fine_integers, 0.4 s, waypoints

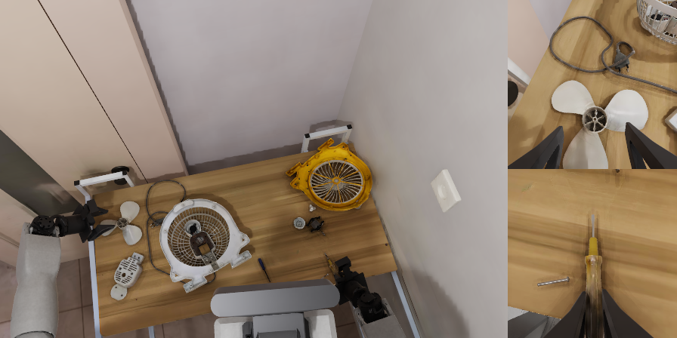R 313 -245 16, 59 22 -77, 35 -94 0, 14. L 536 477 97, 30 -68 -67, -92 -40 -1, 56. Camera 60 27 1429, 42 -2 -91, -8 -100 -1
31260,-24524,1572,-28054,-4973,-10008,1424,53634,47749,9729,21085,-13879,9522,5572

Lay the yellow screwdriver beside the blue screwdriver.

31358,-24015,2737,-28029,-5037,-10010,0,53636,47752,9728,21085,-13881,9523,5558
